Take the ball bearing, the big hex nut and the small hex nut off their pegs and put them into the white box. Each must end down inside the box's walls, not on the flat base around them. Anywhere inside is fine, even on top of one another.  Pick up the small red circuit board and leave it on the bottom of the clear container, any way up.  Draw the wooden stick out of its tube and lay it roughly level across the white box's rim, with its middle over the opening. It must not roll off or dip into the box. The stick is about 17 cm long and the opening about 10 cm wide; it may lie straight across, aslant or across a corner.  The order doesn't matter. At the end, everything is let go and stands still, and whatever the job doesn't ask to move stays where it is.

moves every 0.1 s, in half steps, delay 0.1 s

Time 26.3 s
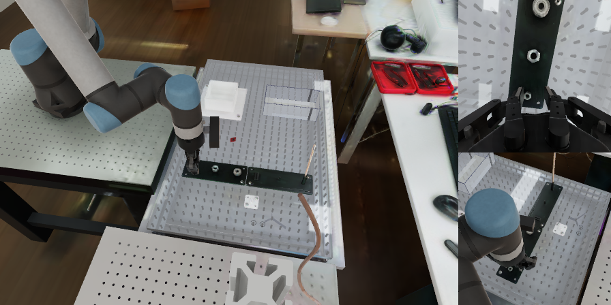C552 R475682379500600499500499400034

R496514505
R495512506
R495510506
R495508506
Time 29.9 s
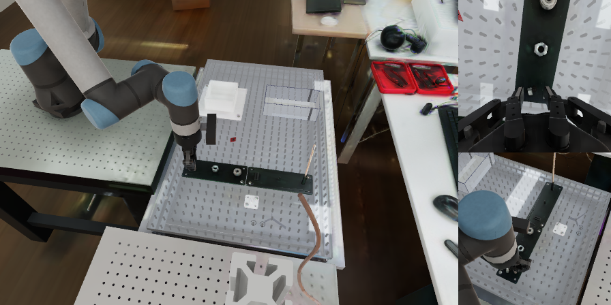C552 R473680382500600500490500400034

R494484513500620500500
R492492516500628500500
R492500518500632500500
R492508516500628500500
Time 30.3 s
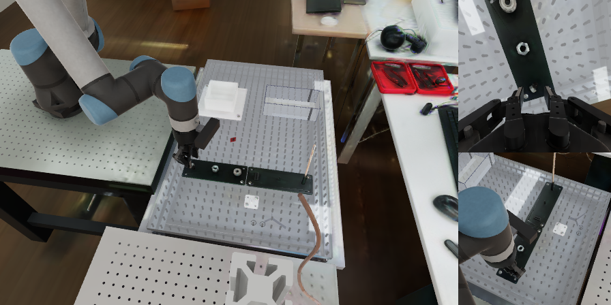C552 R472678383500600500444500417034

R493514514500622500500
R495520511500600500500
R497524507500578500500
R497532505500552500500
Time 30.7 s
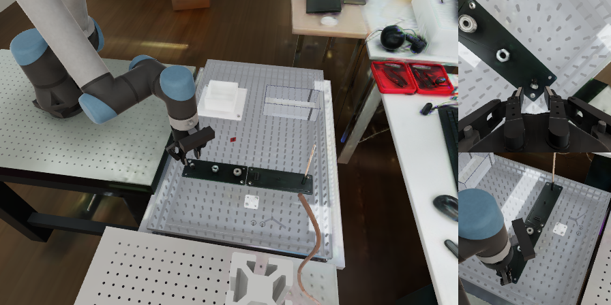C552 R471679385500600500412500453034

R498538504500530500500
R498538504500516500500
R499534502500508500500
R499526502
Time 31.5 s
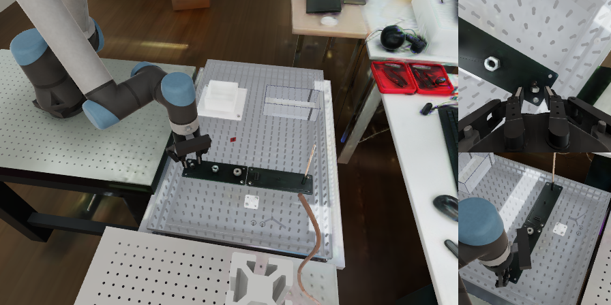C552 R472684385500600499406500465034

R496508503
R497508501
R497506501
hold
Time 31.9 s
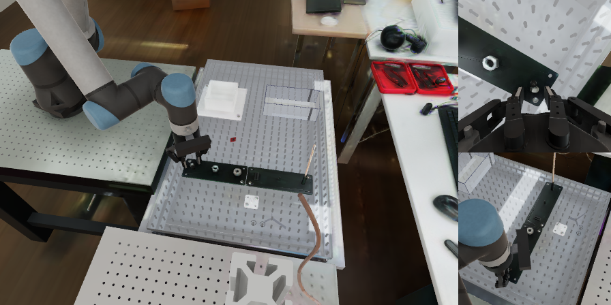C552 R471685385500600500406500465034

hold
hold
hold
hold
R502496496500500500489
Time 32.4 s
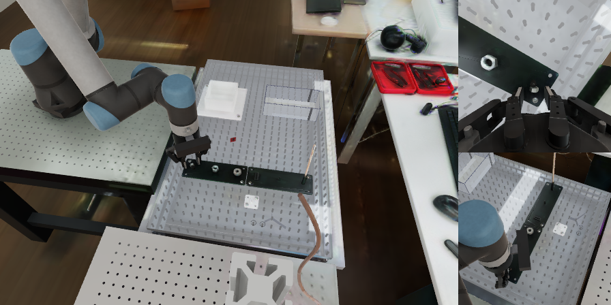C552 R471685385500600500406500465034

R503496495500500500489
R503496495500500500486
R504496495
R504496497500500500474
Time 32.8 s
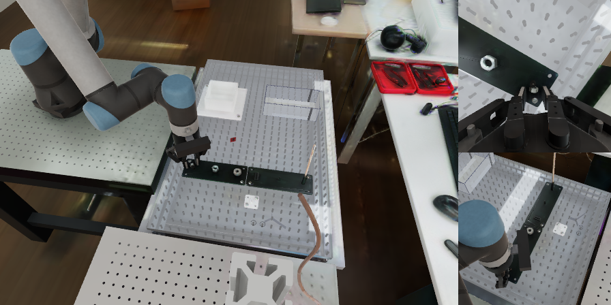C552 R471685385500600500406500465023

R504496497500500500477
R503484499500500500479
R501472498500500500480
R501448498500496500487
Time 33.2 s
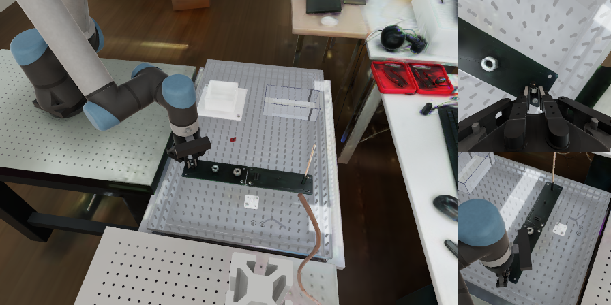C552 R471685385499600500406500465014

R502426501501492498486
R508396517499480497486
R513374535499470497490
R525382578499456497490
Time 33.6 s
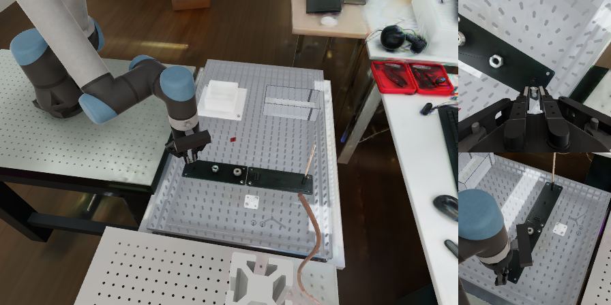C552 R471676386499600500408500460014

R536398616498444499490
R548428657500432500490
R557454685500422500490
R559472704500416500490
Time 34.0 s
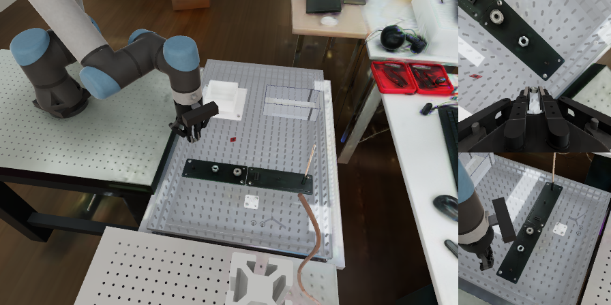C552 R476665400500600500420500440014

R561484714500410500490
R561492720501410498490
R561496723501410498490
R561496720501418498490
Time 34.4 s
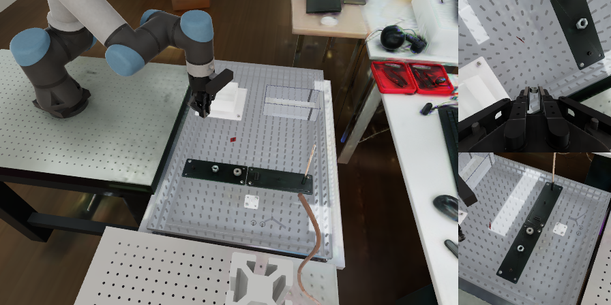C552 R484663425499600500447500415014

R561498718501424498490
R554516693500440500490
R546534667500454500490
R534562622500470500490
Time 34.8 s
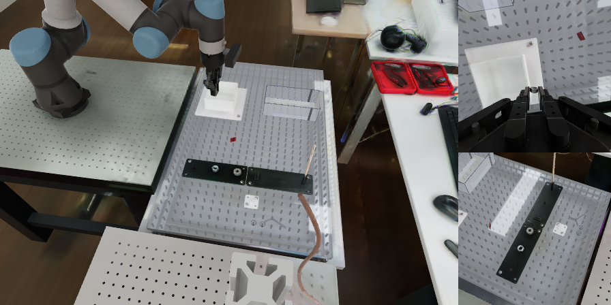C552 R491664449500600500474500403014

R523586583500482500490
R514602551500490500490
R507610528
R501598516
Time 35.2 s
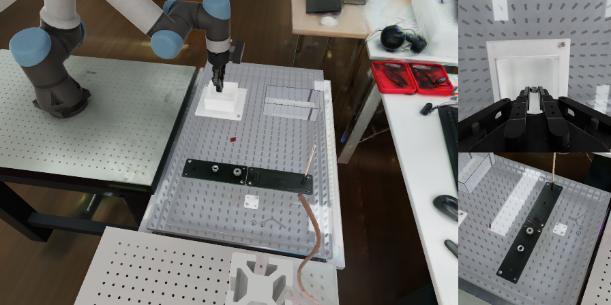C552 R494674459500600500482500402014

R498582508
R497558505
R496536505
R496522505
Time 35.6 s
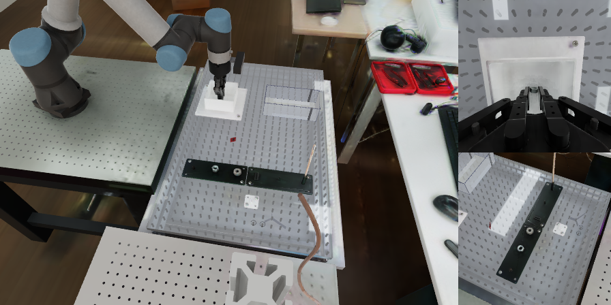C552 R494683459500600500482500402014

R496512505
R496508505
R496506505
R496504503
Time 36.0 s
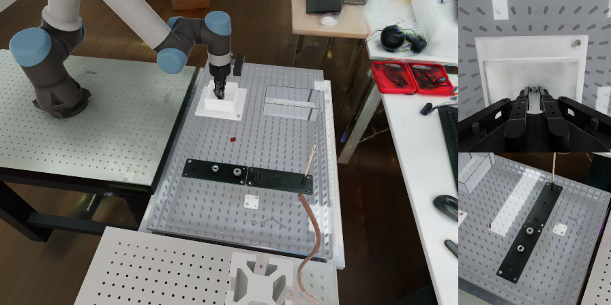C552 R494684460500600500482500402014

R496502503
hold
hold
hold
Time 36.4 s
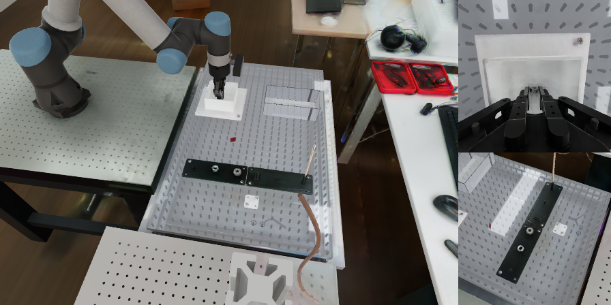C552 R494684460500600500482500402014

hold
hold
R503498499500500500514
R503498499500500500507
R503482499500500500507
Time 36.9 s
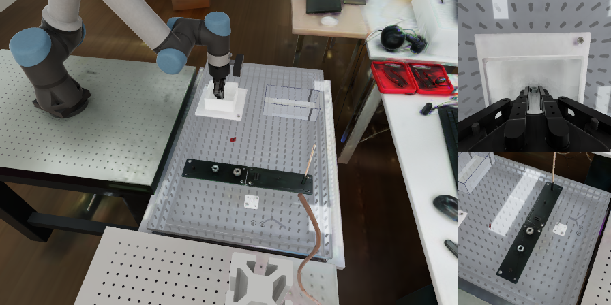C552 R493684460499600500482500402014

R503468499500500500507
R503426495
R502390490
R501378461499500497519
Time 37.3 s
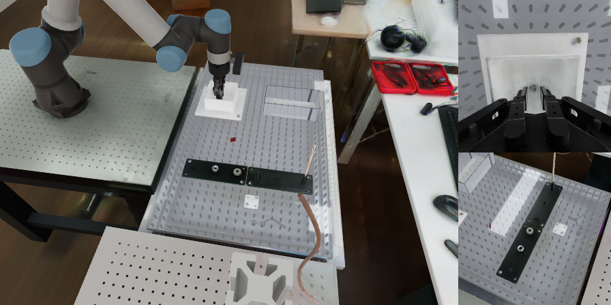C552 R493680460499600500482500402021

R500378434499500497519
R497408384499500497519
R496438344499500497519
R494464310499500497509
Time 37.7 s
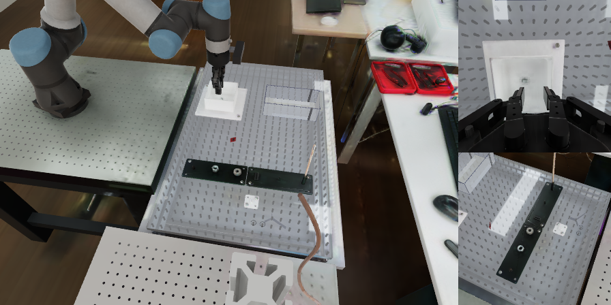C552 R493667451499600500482500402040

R493482289
R491492277
R491496273
R490502270500502500500
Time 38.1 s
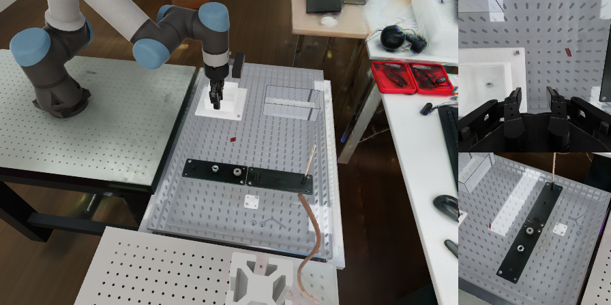C552 R492665426500600500482500402040

R490504270
R489510272
R490516277
R490540308
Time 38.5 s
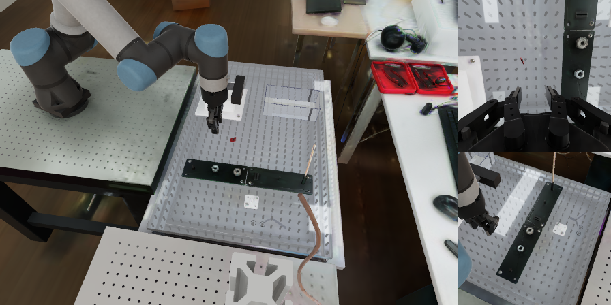C552 R491666399500600500482500402040

R491564339
R493578387
R495584425
R498576457
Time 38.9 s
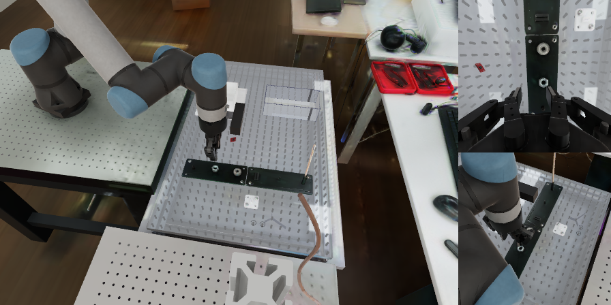C552 R490673381500600500481500402040

R500568476
R500556487
R499550493
R498538495
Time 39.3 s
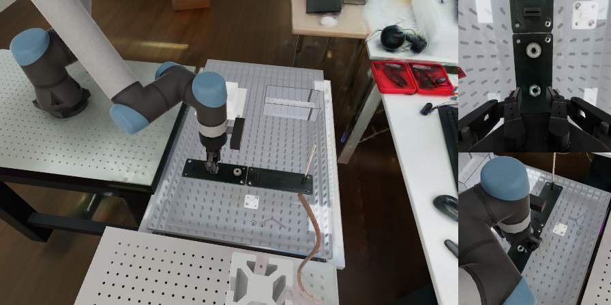C552 R490681379500600500481500402040

R499526497
R498516499
R498510499
R498508499
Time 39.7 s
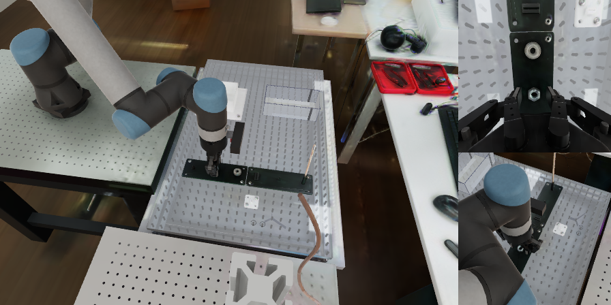C552 R490683378500600500481500402040

R498506499
R498504499
R498504499
hold
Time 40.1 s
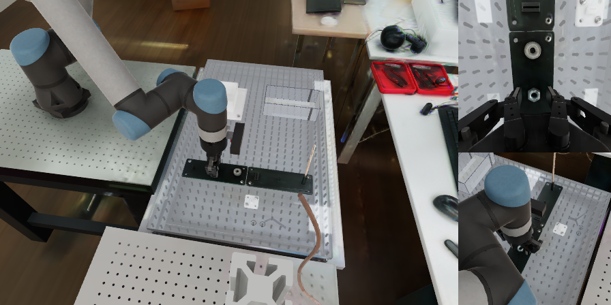C552 R490684378500600500481500402040

hold
hold
hold
hold
R499498502500500500484
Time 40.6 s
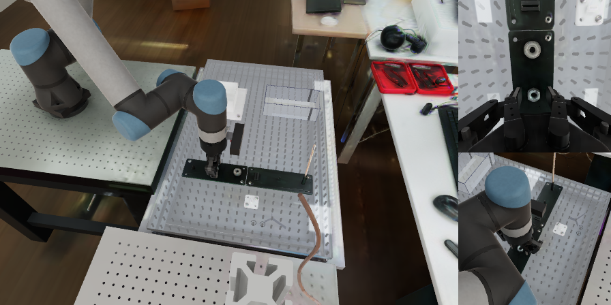C552 R490684378500600500481500402040

R499498502500500500484
R499498502500500500460
R502498501500500500460
R502484501500500500470
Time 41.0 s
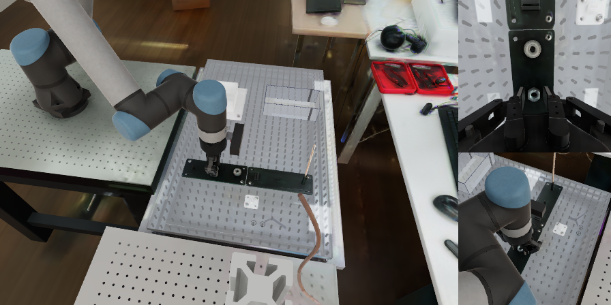C552 R490684378500600500481500402024

R502472501500500500476
R501440503500500500482
R502410505498500499482
R504386530498500499482
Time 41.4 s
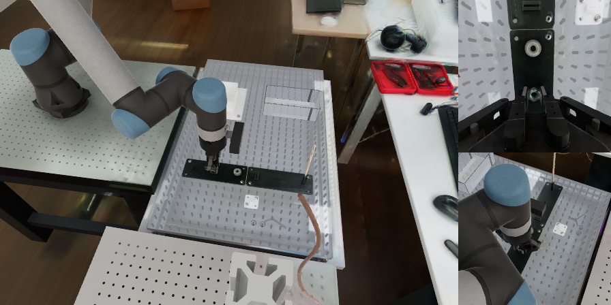C552 R490681379499600501481500402018

R503370554
R505390604
R503412645
R502442680
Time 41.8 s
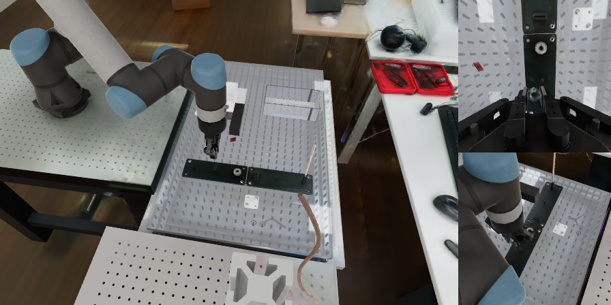C552 R490667387499600500481500402018

R500466703
R499480716
R498488722
R497492724
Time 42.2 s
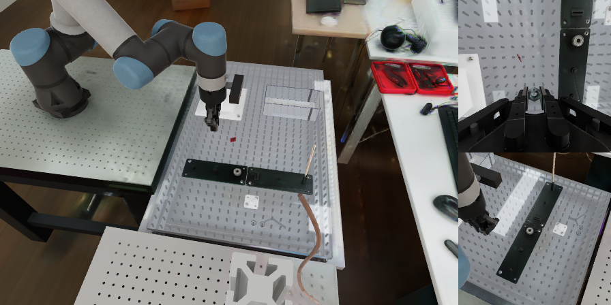C552 R490664411499600500481500402018

R498494726
R497496724
R498496722
R497514695
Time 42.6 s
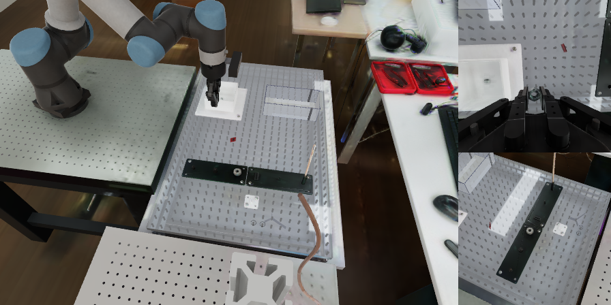C552 R490663438499600500481500402018

R497530671
R499556625
R500580586
R500598553
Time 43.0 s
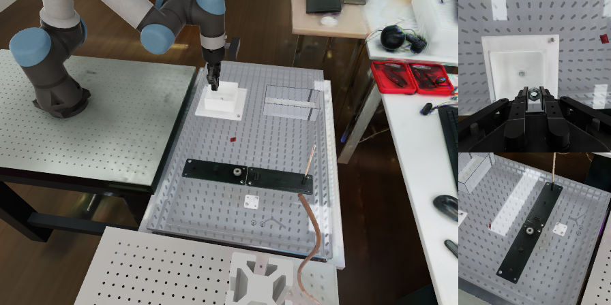C552 R490668457500600500481500402018

R500608529
R500596515
R498582508
R498556504
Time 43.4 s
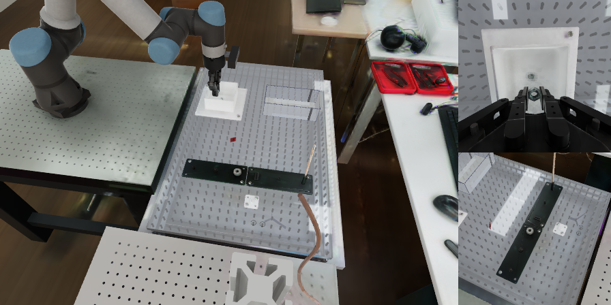C552 R490679460500600500481500402018

R498536504
R499520502
R499510502
R499506502
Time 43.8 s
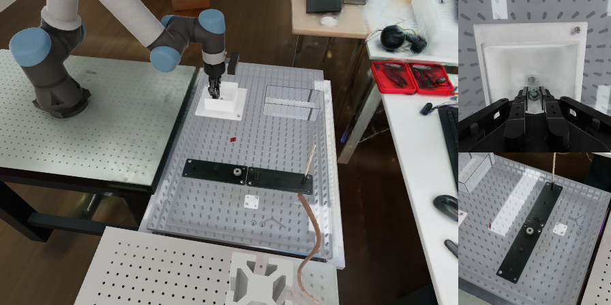C552 R490683460500600500481500402018

R499504502
R499504502
hold
hold
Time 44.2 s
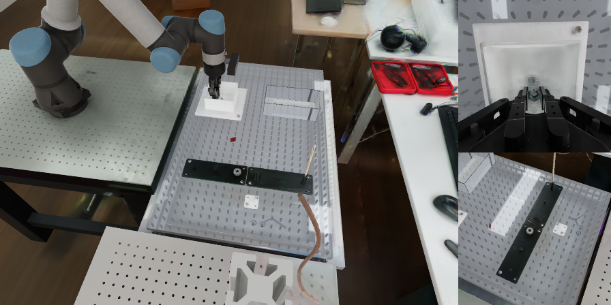C552 R489684460500600500481500402018

hold
hold
hold
R502498501500498500514
R502498501500498500507
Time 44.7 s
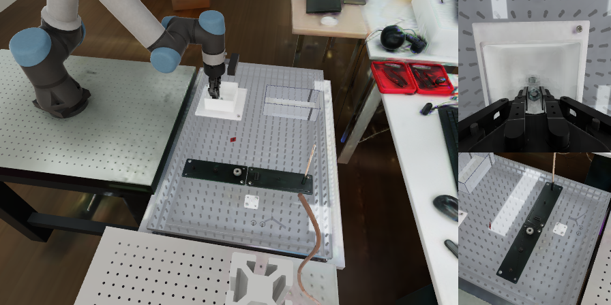C552 R489684461500600500481500402018

R500484500500498500507
R502470501500500500507
R503432495
R506396492
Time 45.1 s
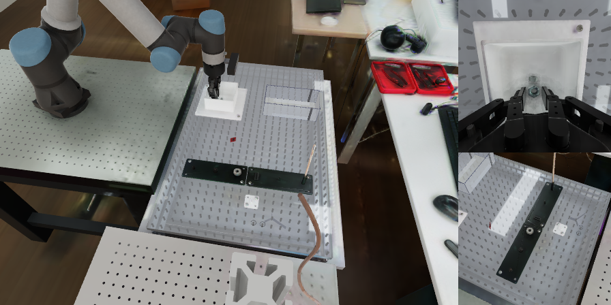C552 R489682461499600500482500402025

R512382466501500498520
R517378440501500498520
R526406393501500498520
R533434354501500498520
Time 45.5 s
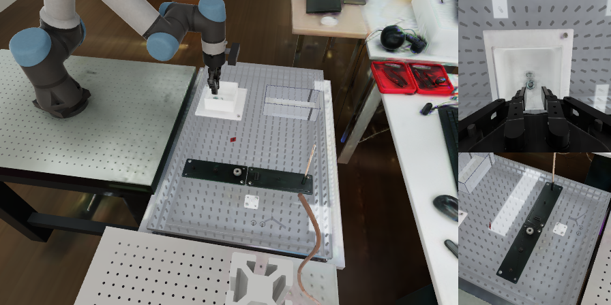C552 R490670456499600500482500402035

R539460322499500497510
R544478302
R544488291
R545496285
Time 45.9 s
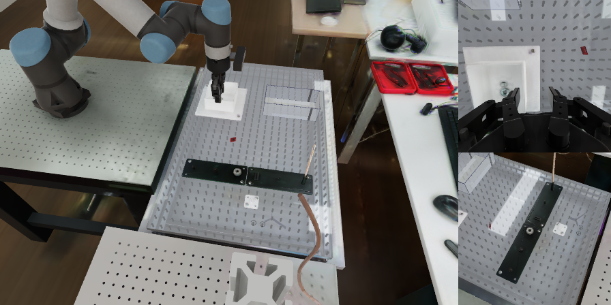C552 R495665436500600500482500402045

R544500282
R543502280
R543504280
R543504280
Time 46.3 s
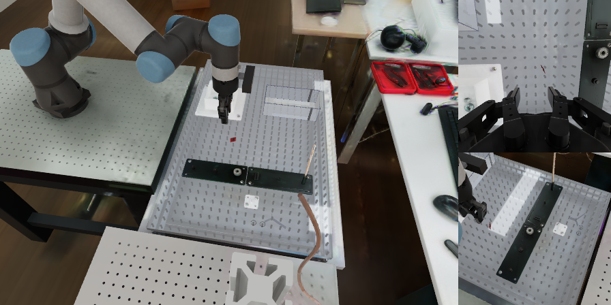C552 R500666410500600500482500402045

R541514290
R538524301
R531554338
R524580372
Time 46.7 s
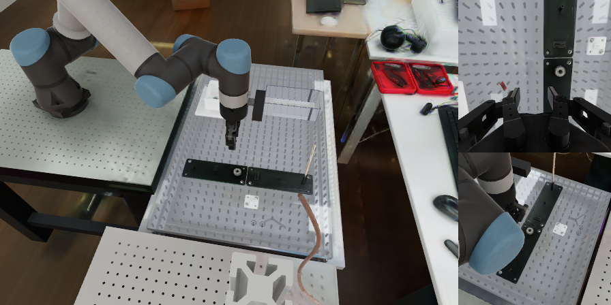C552 R505668386500600500482500402045

R516592415
R510594445
R505578469
R502562481
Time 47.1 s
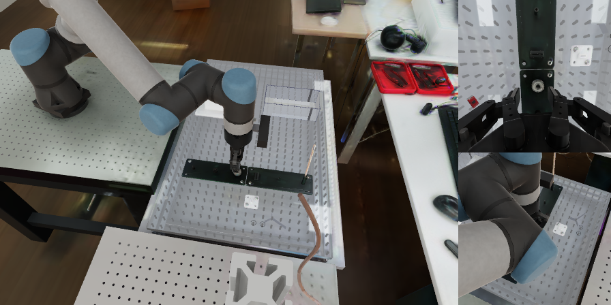C552 R507679377500600500482500402045

R501542489
R502524492
R500514496
R500508496
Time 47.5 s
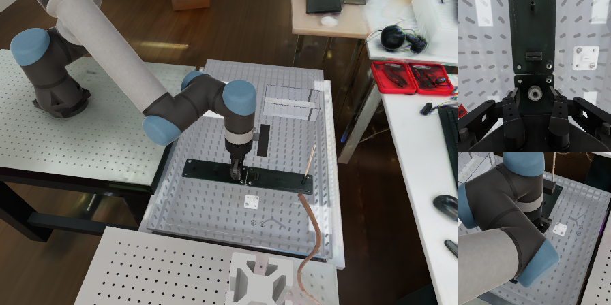C552 R507683376500600500482500402045

R500504496
R500502496
R499502497
R499500497
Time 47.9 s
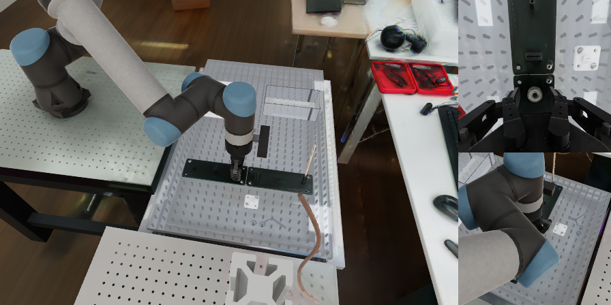C552 R507684376500600500482500402045

hold
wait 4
R500498500500500500484
R499498502500500500484
R499498502500500500460
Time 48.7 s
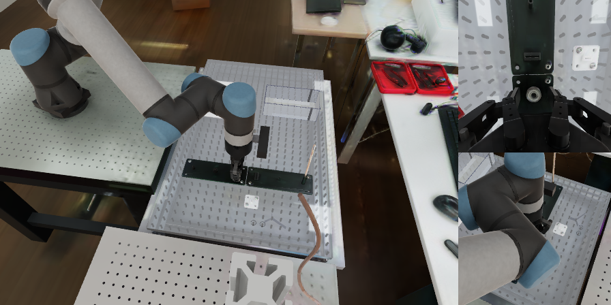C552 R507684375500600500482500402045

R499498502500500500460
R499486502500500500465
R500474500500500500472
R500442504500500500478
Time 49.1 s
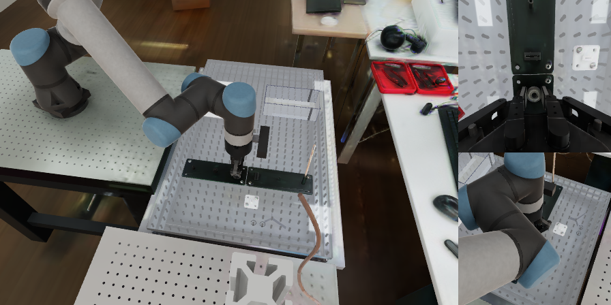C552 R507684375500600500482500402023

R501412507500500500478
R499388530500500500478
R498372556
R496390604
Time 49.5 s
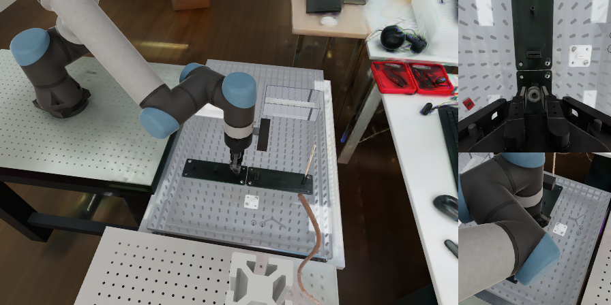C552 R507674377500600500482500402023

R493414647
R488444682
R486466705
R484482718
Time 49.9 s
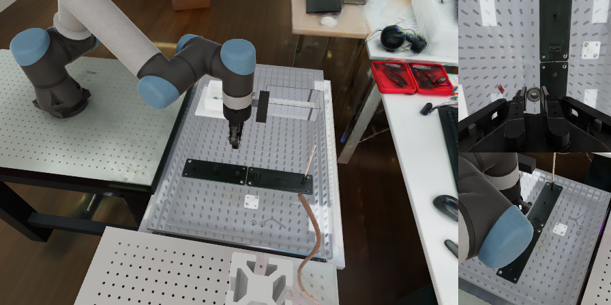C552 R506664395500600500482500402023

R485490722
R483494726
R483494726
R483496726
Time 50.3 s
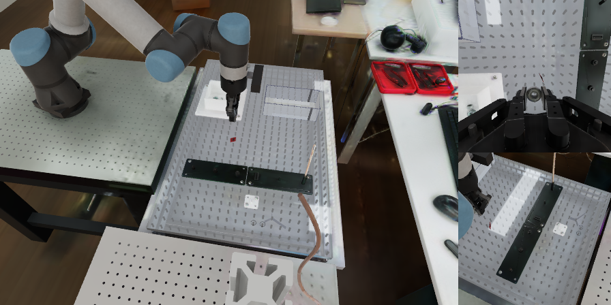C552 R504664422499600500482500402023

R482496723
R484512700
R486528677
R490554630
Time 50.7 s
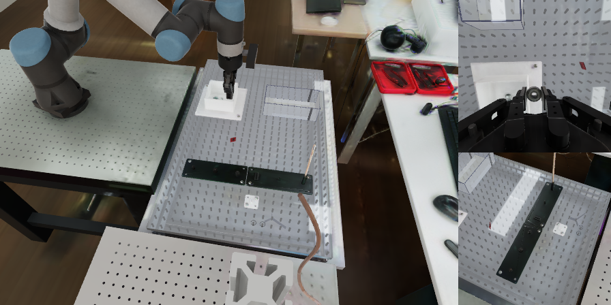C552 R502664447499600500482500402023

R493578591
R496596556
R496608531
R497596516
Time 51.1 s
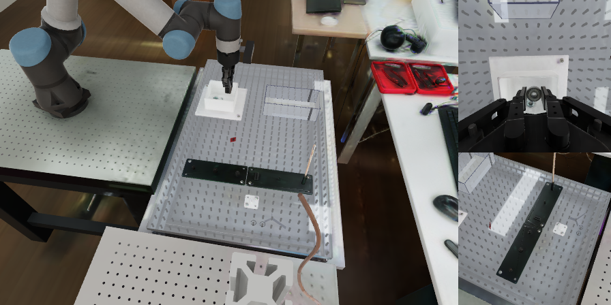C552 R502673457500600500482500402023

R498582510
R497558505
R498538504
R498522504
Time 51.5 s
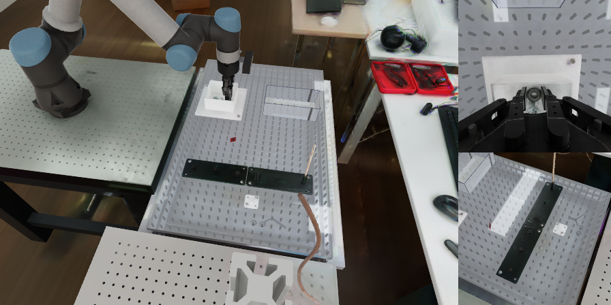C552 R501682458500600500482500402023

R498514504
R498508504
R498506504
hold
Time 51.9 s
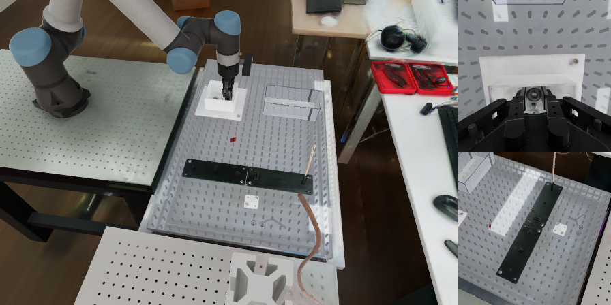C552 R501683458500600500482500402023

hold
hold
hold
hold
R501498498500500500514
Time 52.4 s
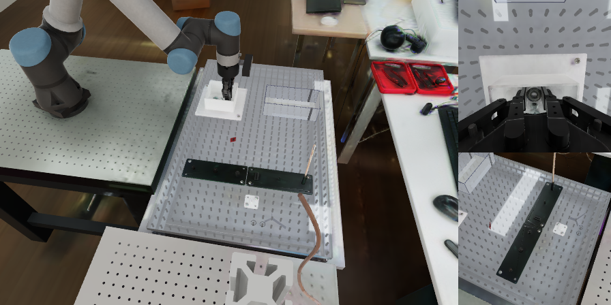C552 R501684459500600500482500402023

R501498498500500500507
R501482498500500500507
R501468498500500500507
R501428494500510500506
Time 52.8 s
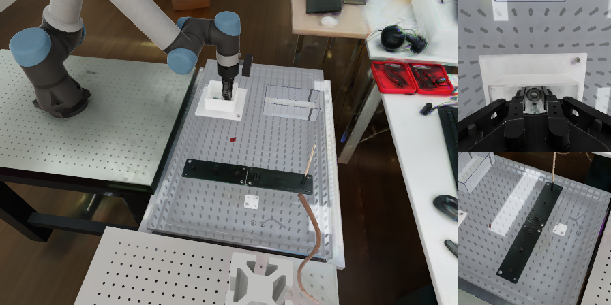C552 R501683459499600500482500402032

R503390488501518498500
R507382457499536497506
R510384427499550497506
R513414378499576497506
